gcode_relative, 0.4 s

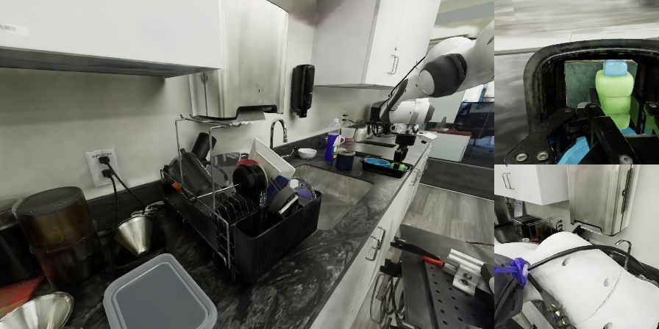R 199 -717 52, 0 2 -100, 27 96 2, 33. Camera 305 480 402, 54 -77 -34, -82 -58 -1

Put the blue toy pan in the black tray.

G91 G1 X-0.8 Y0.4 Z-1.5 A0.0 B0.0 C0.0 S0.0
